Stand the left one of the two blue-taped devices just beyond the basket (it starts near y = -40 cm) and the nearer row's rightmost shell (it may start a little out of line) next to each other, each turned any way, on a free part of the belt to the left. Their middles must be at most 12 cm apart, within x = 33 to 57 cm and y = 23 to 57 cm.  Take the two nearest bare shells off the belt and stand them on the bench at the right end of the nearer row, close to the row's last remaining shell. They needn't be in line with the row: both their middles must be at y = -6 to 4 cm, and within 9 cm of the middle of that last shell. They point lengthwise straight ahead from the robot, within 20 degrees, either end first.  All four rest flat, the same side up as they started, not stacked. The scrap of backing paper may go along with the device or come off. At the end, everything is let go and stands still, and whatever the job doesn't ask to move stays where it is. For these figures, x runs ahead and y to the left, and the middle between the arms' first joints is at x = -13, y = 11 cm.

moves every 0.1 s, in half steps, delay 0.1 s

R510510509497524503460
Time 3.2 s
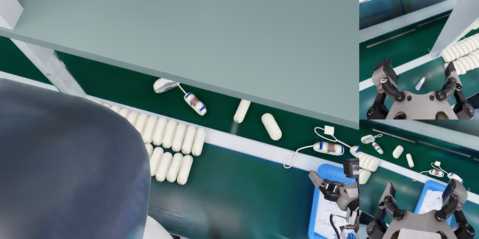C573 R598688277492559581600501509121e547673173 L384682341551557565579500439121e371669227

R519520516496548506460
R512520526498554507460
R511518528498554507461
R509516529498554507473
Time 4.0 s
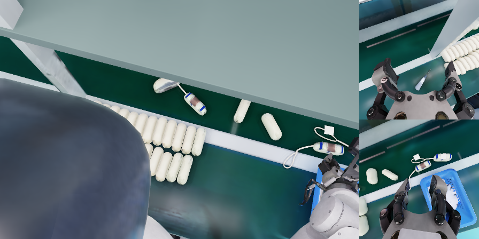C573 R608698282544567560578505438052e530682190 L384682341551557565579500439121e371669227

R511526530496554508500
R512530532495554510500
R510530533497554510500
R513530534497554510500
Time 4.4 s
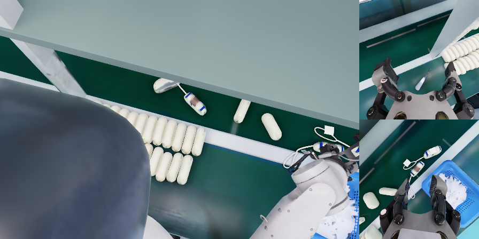C573 R613702286562570536546505411052e527684206 L384682341551557565579500439121e371669227

R510532533495554510500
R510530533495554508500
R510532533495552508500
R511538534495548510500e489448624
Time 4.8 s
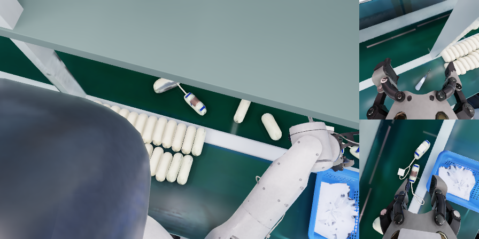C573 R617708289567574506506503400052e526680226 L384682341551557565579500439121e371669227

R515544533495546510500e482430633
R510560537499526509500
R509568541500506506500
R511556519e508476531
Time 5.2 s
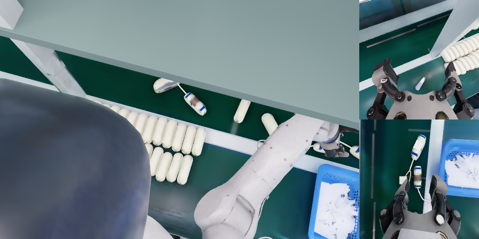C573 R620717295564576488481501402052e525671246 L384682341551557565579500439121e371669227

R508538510
R497522510
R497510503
hold
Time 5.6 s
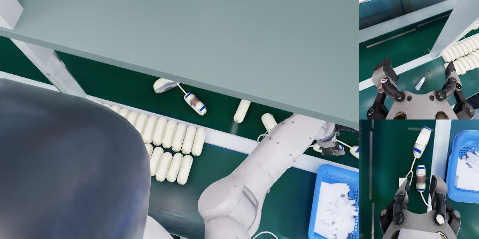C573 R622723297563576488481500402052e527668249 L384682341551557565579500439121e371669227

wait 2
R499520498496502501500
R496536495493502503500
R496542495495500504500
R497538499
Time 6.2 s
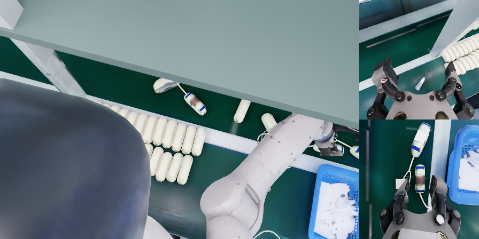C573 R622727296563577485480497402052e528667250 L384682341551557565579500439121e371669227

R500532500e495482521
R498530501e494478524
R488526507
R489522506
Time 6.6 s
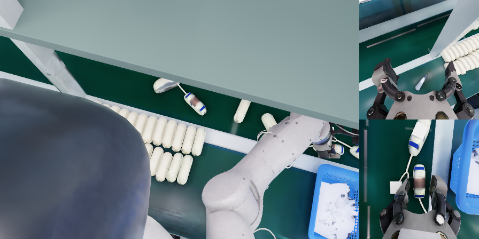C573 R623733296563576485480497402052e528665253 L384682341551557565579500439121e371669227

R497510503
R498504501e497492510
Re497492510
R493502505
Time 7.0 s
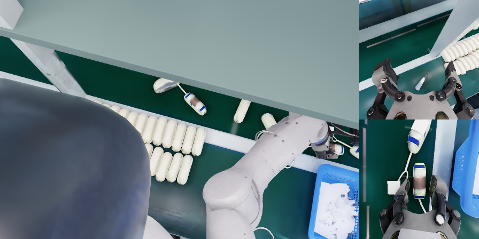C573 R622735296562577485480497402052e528664253 L384682341551557565579500439121e371669227

R497500503
hold
hold
hold
hold
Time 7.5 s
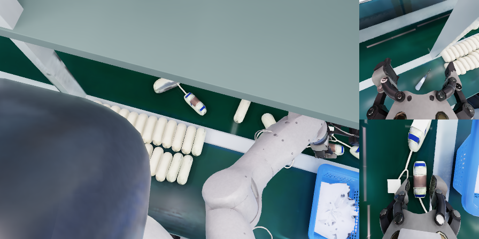C573 R622735296562577485480497402052e528663254 L384682341551557565579500439121e371669227

hold
hold
R500500500500502500460
R500500500500502500460
R500500500500500500461
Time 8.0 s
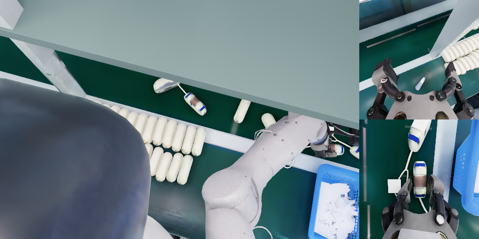C573 R622735296562577485480497402035e528663254 L384682341551557565579500439121e371669227

R500502500500500500472
R500502500500500500472
R499502498500500500472
hold
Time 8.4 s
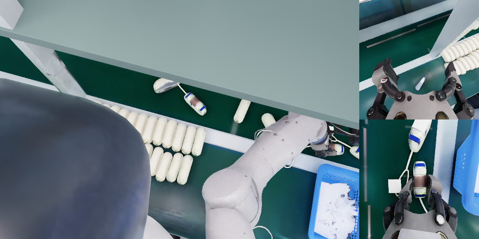C573 R622735296562577485480497402030e528663254 L384682341551557565579500439121e371669227

hold
R499490498
R500478500
R501456502
R505438502
R498428507501484497490e453494507
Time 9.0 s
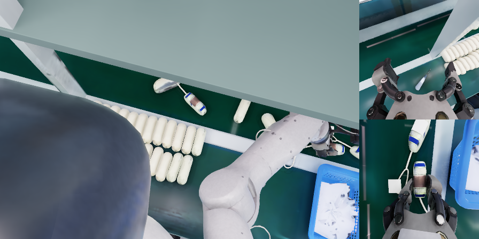C573 R621731296561578484480496402030e525664254 L384682341551557565579500439121e371669227

R490426512501468497490e438504495
R478452510504452500490
R482472509504438499490
R479484501502434499490
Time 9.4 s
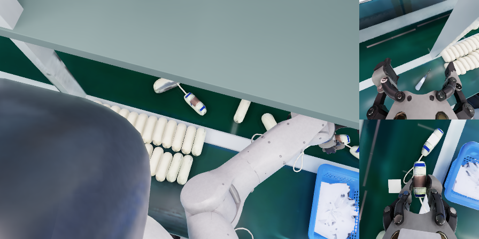C573 R619720300563578504510497401030e516666251 L384682341551557565579500439121e371669227

R478484504501434497490e499558417
R477484507501434497490e518558412
R482484503498432494490
R480484503500432496490
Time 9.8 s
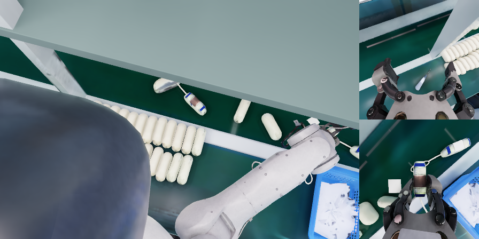C573 R612719304551579535557500418030e515675237 L384682341551557565579500439121e371669227

R474484510501432497490
R474488510500434496490e551522449
R475488514500434496490e560518456
R478492508500432496490
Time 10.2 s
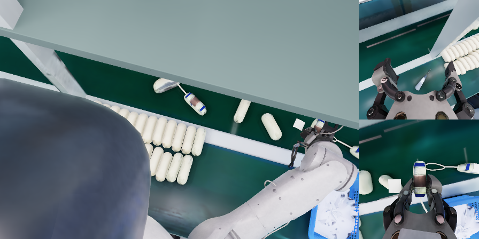C573 R604718307527578557590501457030e522680228 L384682341551557565579500439121e371669227

R478496510499432498490
R480500510499432498490
R482496513500432500490e613488464
R480496514500432500490e663468422
